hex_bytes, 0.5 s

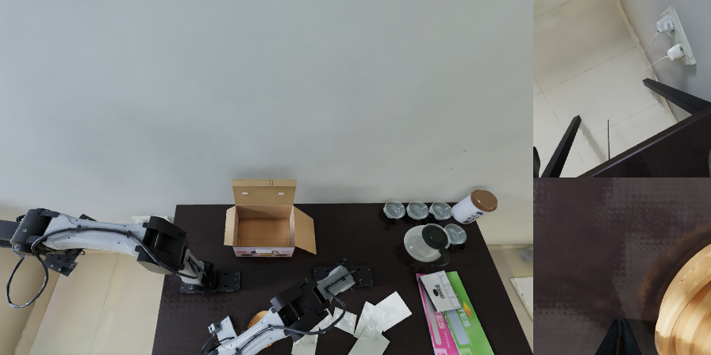R -60 988 -36, 20 97 13, 76 -24 60, 0. L -503 747 212, -21 96 20, 43 -10 90, 98. Camera 1001, 1 86 50, 100 -1 0

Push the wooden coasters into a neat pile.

7F387E81080E800800FFF800800800800800800000
